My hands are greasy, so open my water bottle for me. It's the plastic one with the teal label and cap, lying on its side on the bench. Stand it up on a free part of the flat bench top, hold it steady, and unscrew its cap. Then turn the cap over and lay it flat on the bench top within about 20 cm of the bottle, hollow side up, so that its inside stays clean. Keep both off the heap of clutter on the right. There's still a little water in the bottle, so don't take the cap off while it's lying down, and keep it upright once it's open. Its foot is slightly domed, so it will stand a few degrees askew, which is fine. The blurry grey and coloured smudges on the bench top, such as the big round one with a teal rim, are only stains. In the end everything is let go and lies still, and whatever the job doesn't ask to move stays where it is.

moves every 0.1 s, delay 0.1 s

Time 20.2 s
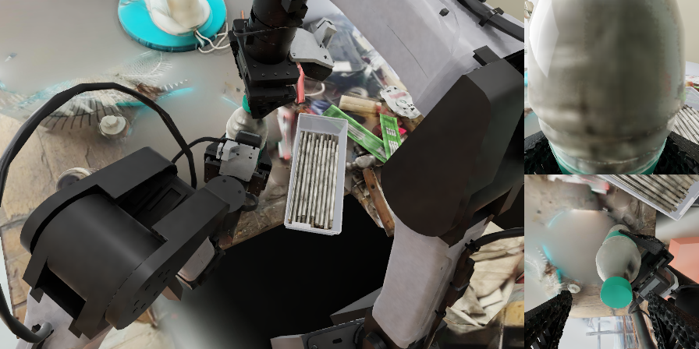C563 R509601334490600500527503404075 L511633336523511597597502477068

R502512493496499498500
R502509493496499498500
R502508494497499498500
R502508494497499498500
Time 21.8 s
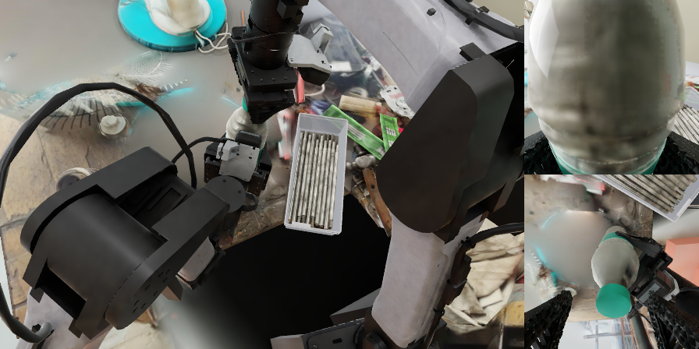C563 R509604334492600498527500404075 L511633336523511597597502477068

R501504496
R501504496
R501504496
R501504496
R501504496
R501503497
hold
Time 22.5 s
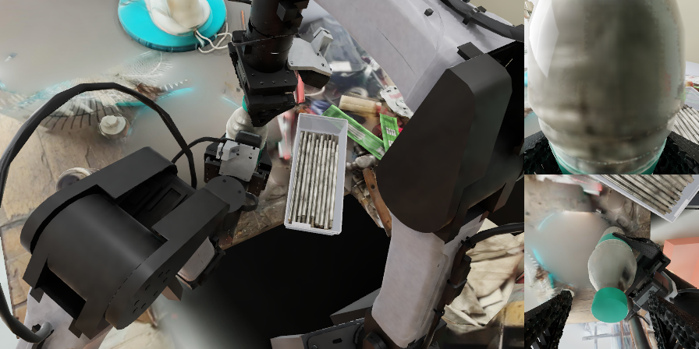C563 R510605333493600496527498404075 L511633336523511597597502477068

hold
hold
R499498501
R499498501500500501460
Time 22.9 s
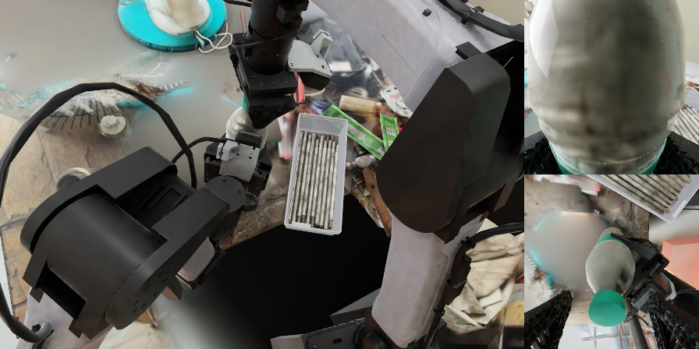C563 R510605332493600495527497404075 L511633336523511597597502477068

R499498501500500501460
R499498501500500501460
R499498501500500501464
R499498500500500501470
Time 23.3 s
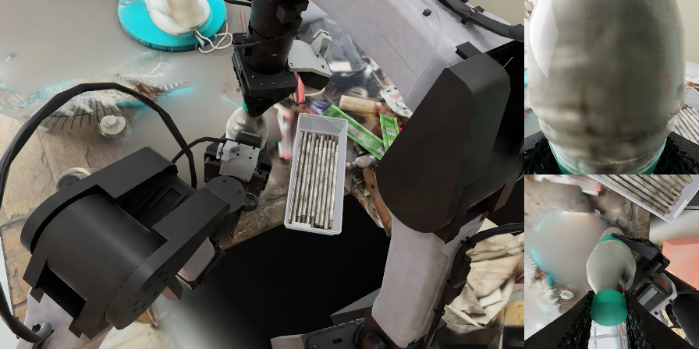C563 R510605333493600496528498404030 L511633336523511597597502477068

R499498500500500501471
R499498500500500500471
R499498500501477501490
R499497500503453502490
R499497500504432502490
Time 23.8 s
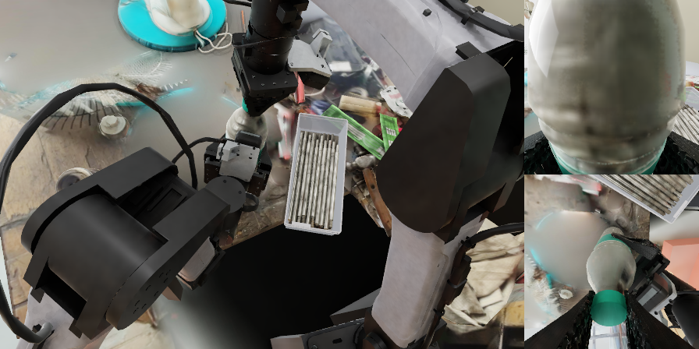C563 R510605332493600496532498405030 L510633336522511597598502478068

R500497501506418503490 L503501500
R500496501506412503490 L503501500
R500496501506409503490 L503500500
R500495501507407503490 L503500500
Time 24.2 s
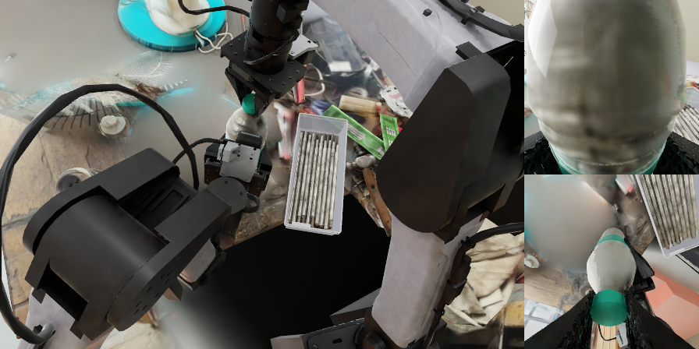C563 R510605332493600495583503444030 L510632335521510597598503479068

R500495501507404503490 L503501500
R499495501507403503490 L503501500
R499495501507402503490 L502500500
R500495501507404503490 L502500500
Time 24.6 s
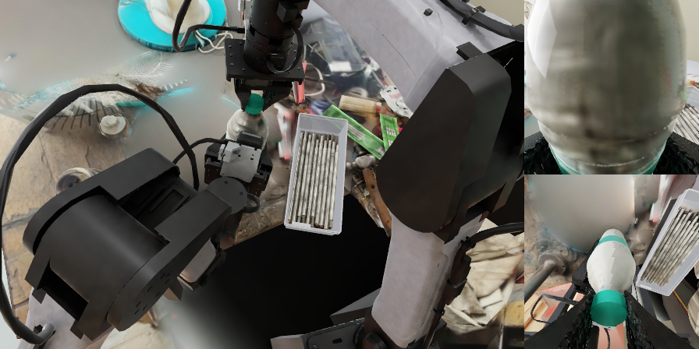C563 R510604332494600495594507533030 L511633335522511597597503478068

R500495501507407503490
R500497502507408502490
R501497502507411502490
R501495502506436502490
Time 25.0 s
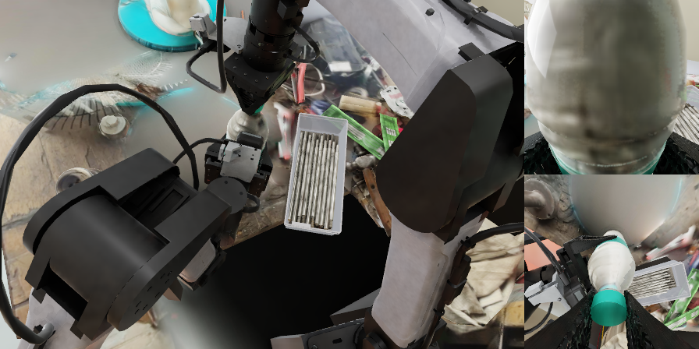C563 R510604331494600496545506589030 L511633335522511597597503478068

R501493503505460501490
R501489503505479502490
R501484504506489502490
R501480504507494503490
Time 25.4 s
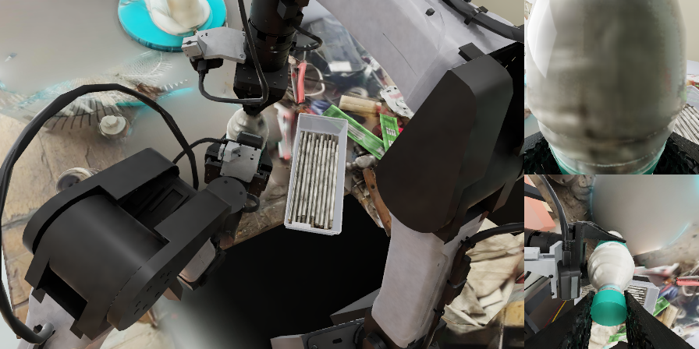C563 R510604331494600496505504600030 L511633335522511597597503477068

R501476504509497504490
R501474503509498504490
R500474503509499504490
R500478504508499504490
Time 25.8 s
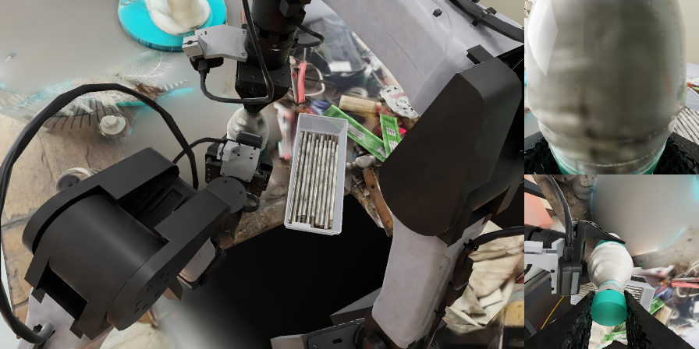C563 R510602331494600498501502600030 L511632335523510597597500477068

R500481504507499503490
R500483504507499503490 L500501500501500503490
R500483504506500503490 L500501500501500503490
R500483504506500503490 L499501500501500503490
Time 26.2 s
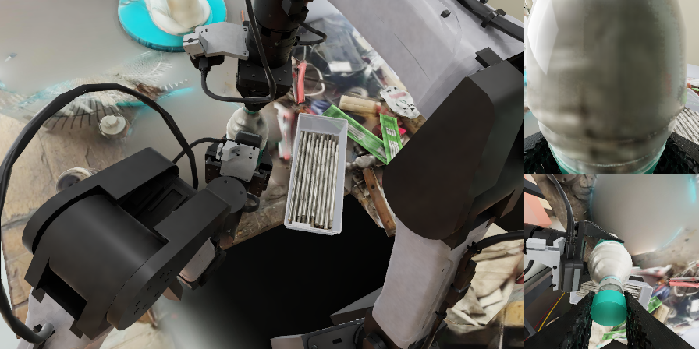C563 R510601331493600499501501600030 L511632335523510597597499477068

R500483504506500503490 L499501500501500503490
R500483504506500503490 L500500500501500503490
R500483504506500503490 L500500500501500503490
R500483504506500503490 L500501500501500503490
R500484504506500503490 L499501500501500503490
R500487504505500502490 L499501500501500503490
R500493504504500502490 L500500500501500503490
R499498504 L500501500501500503490
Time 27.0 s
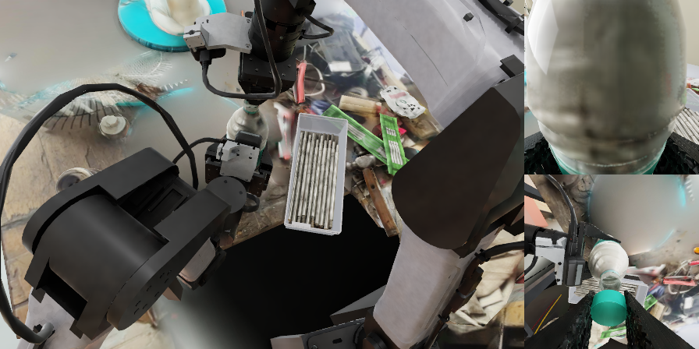C563 R510597332491600503501497600030 L511632335523511597597499477068

R499499503 L500501500501500503490
R499500504 L499500500501500503490
R499500504 L499500500501500503490
R499500504 L499501500501500503490
R499500504 L500501500501500503490
R499500504 L500500500501500503490
R499500504 L500500500501500503490
R500500503 L499500500501500503490
R500500502 L499501500501500503490
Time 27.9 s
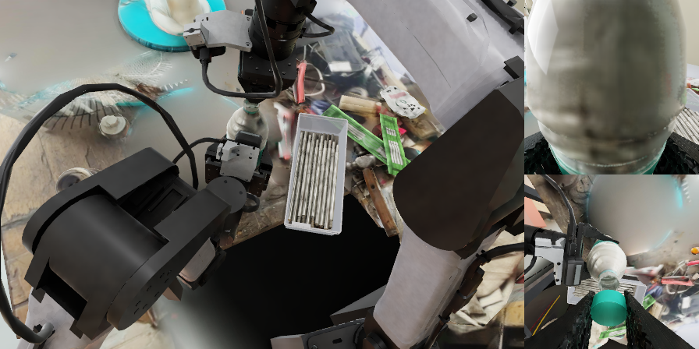C563 R510597332490599504500496600030 L511632335523511597597499477068

L499501500501500503490
L500501500501500503490
R501502501 L500500500501500503490
R501502501 L499500500501500503490
R501501500501502501490 L499500500501500503514
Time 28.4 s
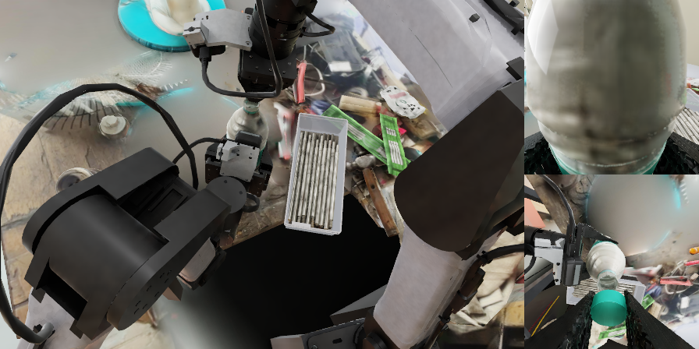C563 R510596332490599505500495600030 L511632335523511597597499477068

R501500500501504503490 L499501500501500503509
R502498498503508507490 L499500500501500503525
R502496498505511511490 L499498500502499503516
R500493497507515515490 L498494497501499502510
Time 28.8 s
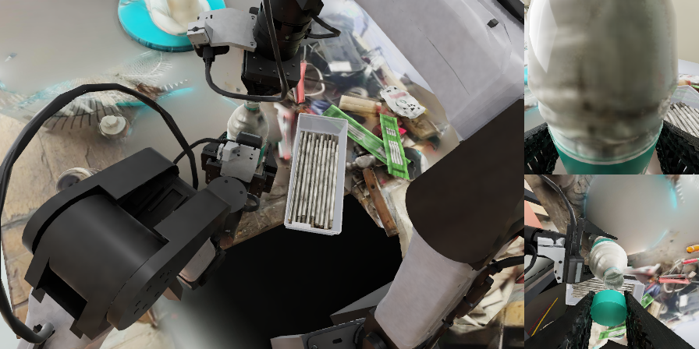C563 R511596331488599508503492600030 L511634335524512596597500476089

R496490499509516519490 L497491493
R493490501509517522490 L493483485500499502500
R491490503509517523490 L491473478500498502500
R490490505509517524490 L492458473500498500500
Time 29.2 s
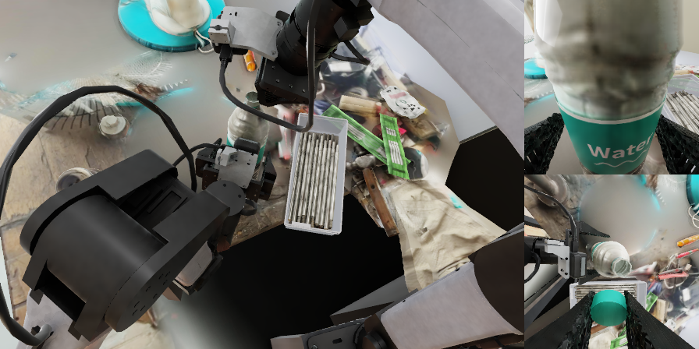C563 R514592328475594521520484597030 L509637331524520595597503475094

R490489505509516525490 L494449472502498499500
R490487505509515526490 L492451475500498496500
R490485506509514527490 L490458478498498494500
R490483507510513528490 L490460485496500489500
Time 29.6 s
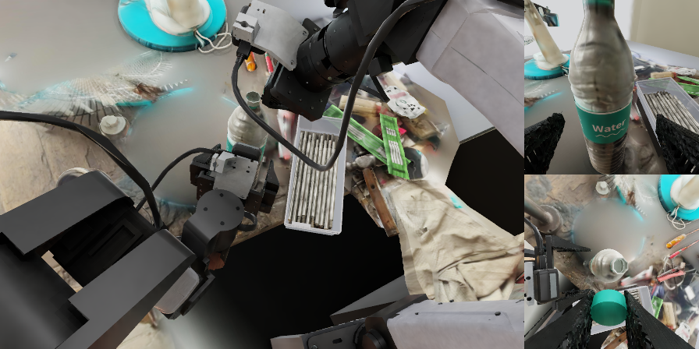C563 R515590326463587532536481591030 L510625323527521594596499473094

R490483507510512528490 L493460489495503485500
R490481506510511528490 L497460492493506482500
R490479506511510529490 L499460493492508480500
R491477506511508530490 L500461493491509479500
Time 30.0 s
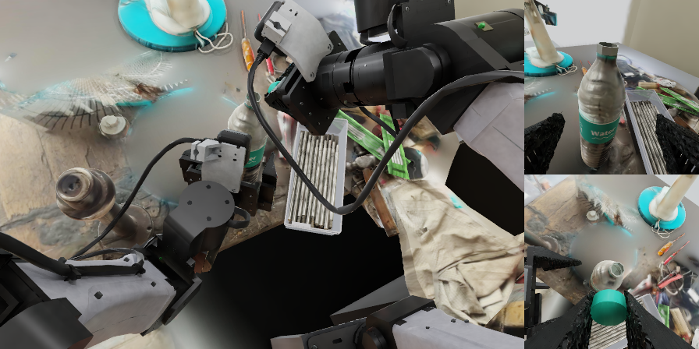C563 R515587325450574545551483584030 L509613319533522592594483470094

R491475506511507530490 L502462492490510478500
R491473506512505530490 L503461492490511478500
R491472504513504530490 L504457494490511478500
R493471502513502530490 L506451496490512477500
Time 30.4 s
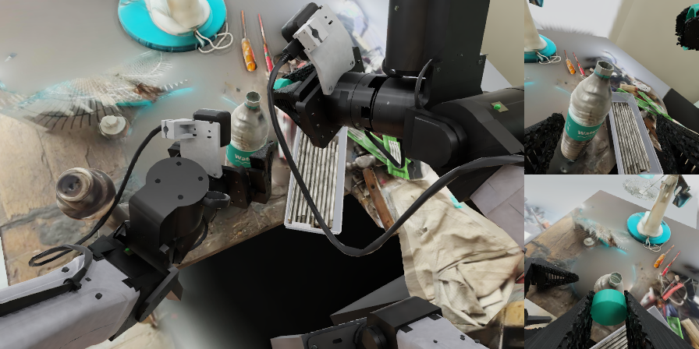C563 R516583324439555557562489578030 L508605317546525585585459466094

R494468502514501530490 L508446496491512477500
R495465501515499530490 L507445495491512477500
R495464499515497530490 L507446493490512478500
R496462497516494529490 L506446493489512479500
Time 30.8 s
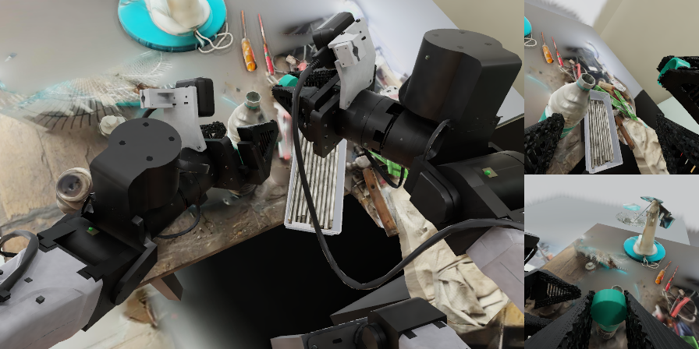C563 R517579322430530565567498574030 L509593316561525575568435467094

R497461495517492528490 L506444492489512479500
R498459492519490527490 L505443491489513479500
R498458488520488525490 L504443490489513480500
R498458486520487522490 L504445490489512481500
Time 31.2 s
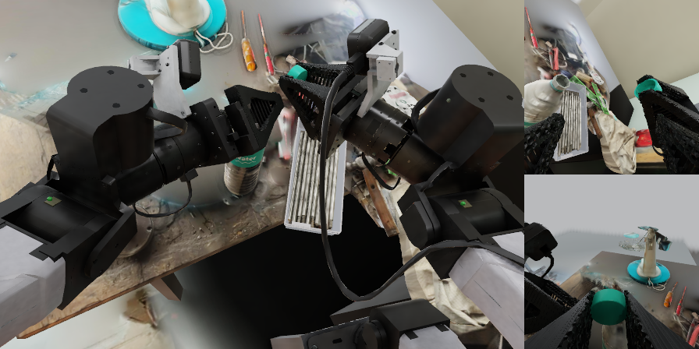C563 R518572322423504564564505576030 L510581315573523565549417474094

R498462486518487518490 L504447490491512483500
R498470488515488514490 L503453490494510486500
R498478489511490510490 L501457491496508489500
R498485490508492507490 L501461492498507491500
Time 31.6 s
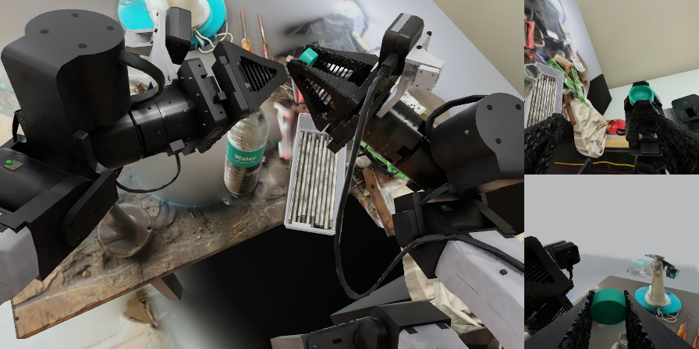C563 R518564320419485557558503582030 L511573314581521555536408482094

R498490492506494505490 L500462494500506492500
R499496495503495504490 L499464495502505493500
R500500497501496503490 L498467496502504494500
R500503499500497502490 L499471497504502496500
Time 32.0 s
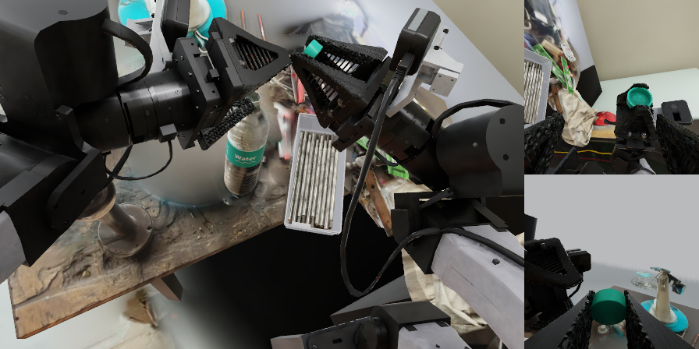C563 R518560317417478552553499585030 L512568312585519549528405489094

R499505499499497502490 L499471498504502496500
R499506501498498502490 L498471499504502496500
R499508501497498501490 L498470499505502496500
R500507502497499501490 L498473500506501497500
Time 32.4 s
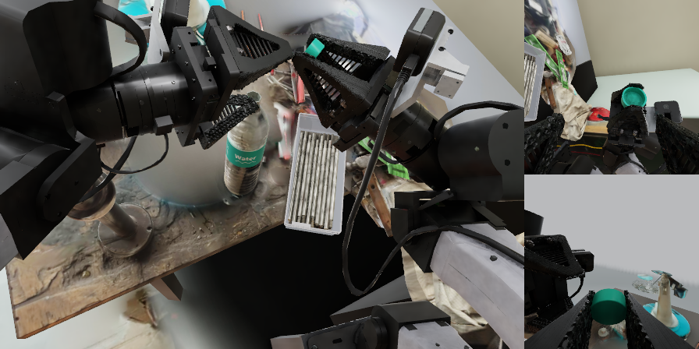C563 R518559317417476550552498585030 L512565312587518546524403493094

R500508502497499501490 L498478500507501498500
R500508502497499501490 L498480501508500498500
R500508502497499501490 L498480502508500499500
R500508502497499501490 L497480502509499499500
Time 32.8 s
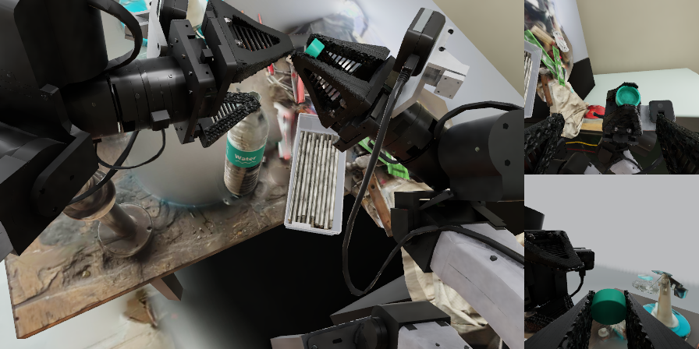C563 R518559317417476550552498585030 L512564311588518544522403495094

R500508502497499501490 L497480502509499499500
R500508502497499501490 L497481502509499499500
R500506502 L497481502509499499500
R500503501 L497481502509499499500
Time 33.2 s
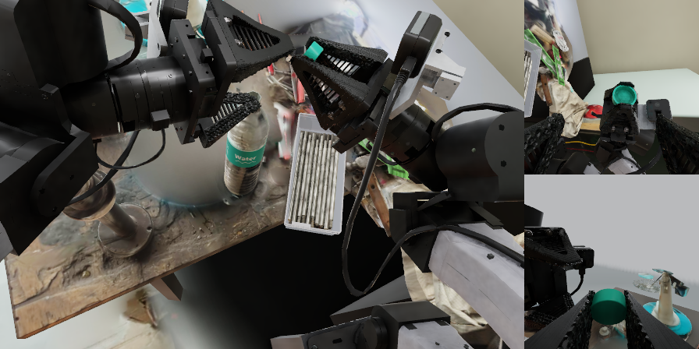C563 R518560317417476550552499586030 L512564311588518544522403495094

L497481502510499499500
L497480502510499499500
L497480502510499499500
L497481502510499499500
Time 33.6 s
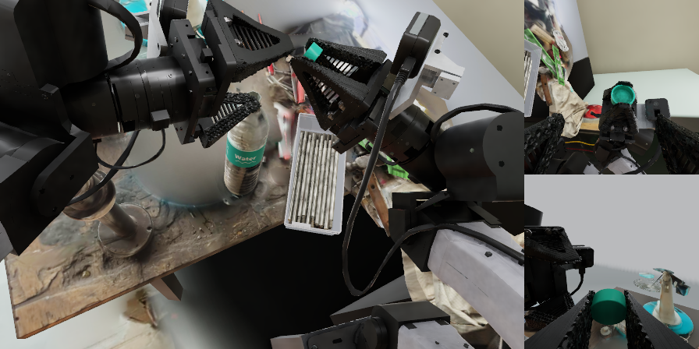C563 R518560317417476550551500586030 L512564311588518544522403495094

L497481502510499499500
L497480502510499499500
L497481502510499499500
L497480502510499499500
L497481502510499499500
L497481502510499499500
L497481502510499499500
L497481502510499499500
L497481502510499499500
L498481502510499499500
L498481501509500499500
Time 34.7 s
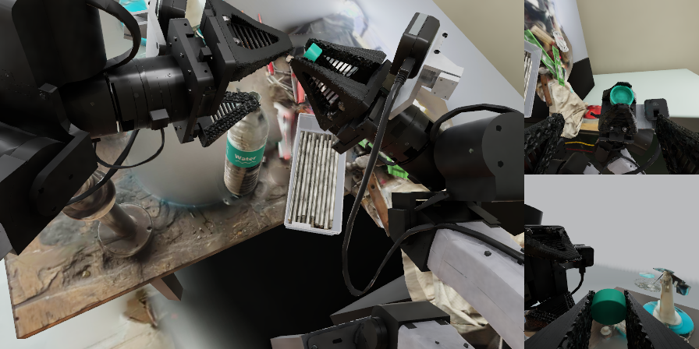C563 R518561317417476550551500586030 L512564311588517544522403494094

L499483501508500500500
L499485500507500500500
L499486500507500500500
L499489499506500500500
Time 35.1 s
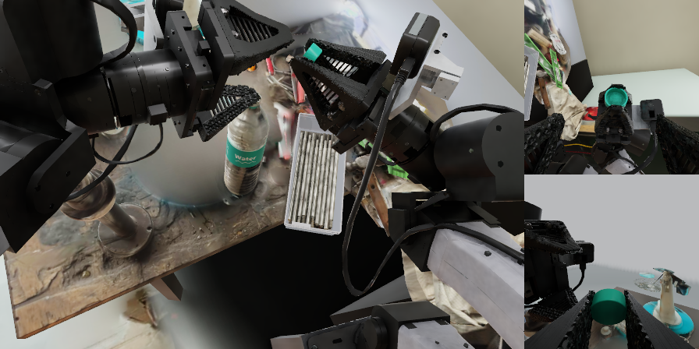C563 R518561317417476550551500586030 L511562312588516545522403493094

L499489499506500500500
L502490501506500500480
L505491502506500500480
L513493506506500500489
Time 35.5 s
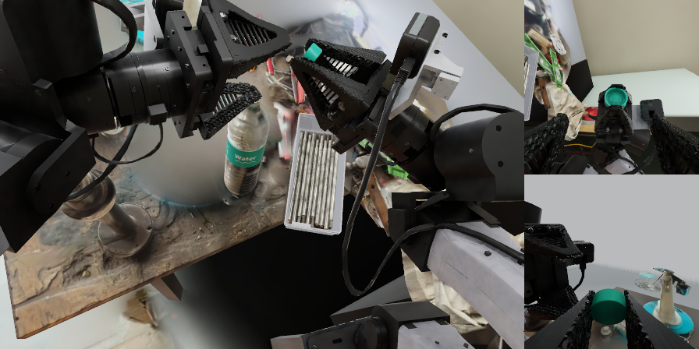C563 R518561317417476550551500586030 L511562312588516545522403492080

L518495509506500500500
L518497511505499500500
L516501512504498501500
L513500512503497501500
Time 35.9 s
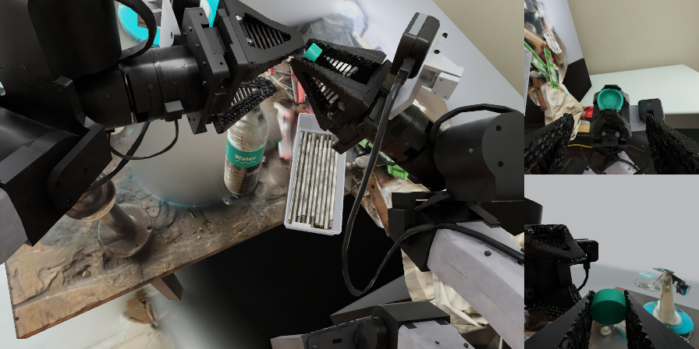C563 R518561317417476550551500586030 L516562313589515543521403490074

L512499512504497500500
L511499512504497500500
L510500511503497500500
L511500511503497500500
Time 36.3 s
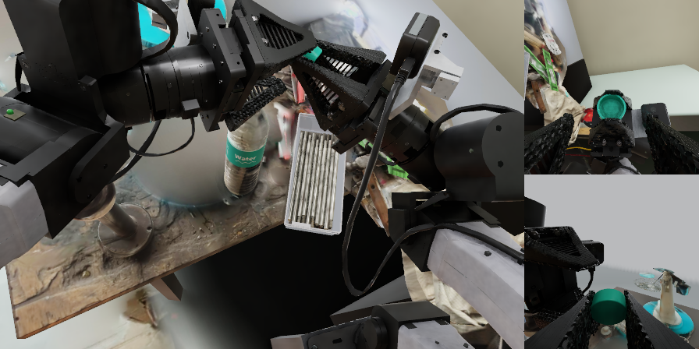C563 R518561317417476550551500586030 L519562314589515544521403489074

L511499511503498500500
L510499510502498500500
L507498509502497500500
L505498507502497500500
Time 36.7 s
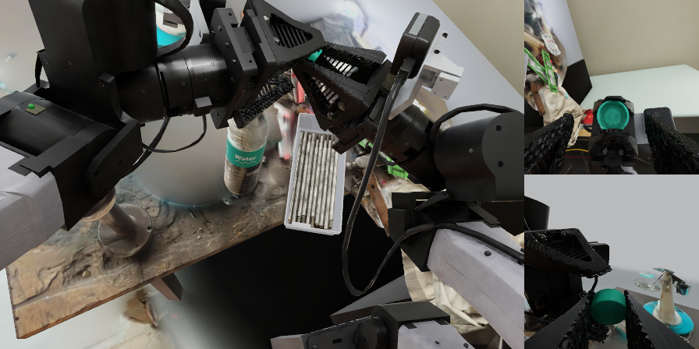C563 R518561317417476550551500586030 L521563315589514544521403489074

L504498506502497500500
L503498506502498500500
L504498506502498500500
L504498506
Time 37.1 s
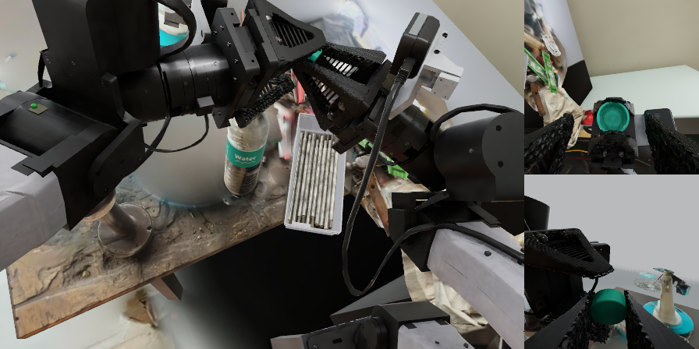C563 R518561317417476550551500586030 L521563316589514544522403488074

L503498506
L504498506
L504498505
L504499505
L504499506
L503499506
L503499506
L504499506
L504499506
L503499505
L503499505
L504499505
L503499505
L503499505
L503499506
L503499506
L504499505
L504499505
L503499505
L504499506502498500478
L504499507502498500478
L504499507502498500489
L504499507
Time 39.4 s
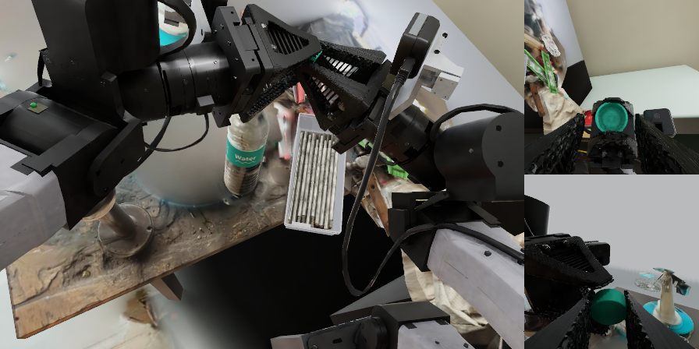C563 R518561317417476550551500586030 L521563316589514544522403488053

L504499507
L504498507
L503499505
L503499504
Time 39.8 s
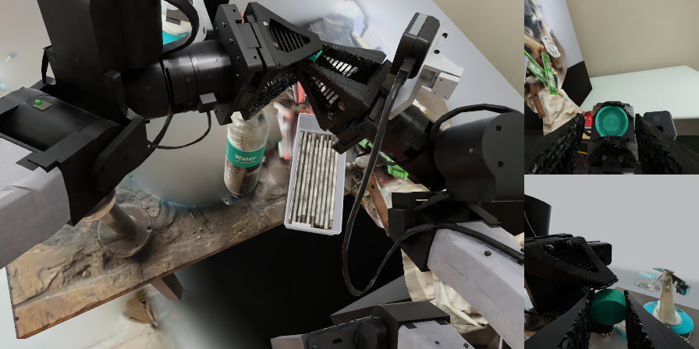C563 R518561317417476550551500586030 L521563317588514544522403488053

L503499503
L503499503
L503499503
L502499504
L502499504
L502499503
L502500503
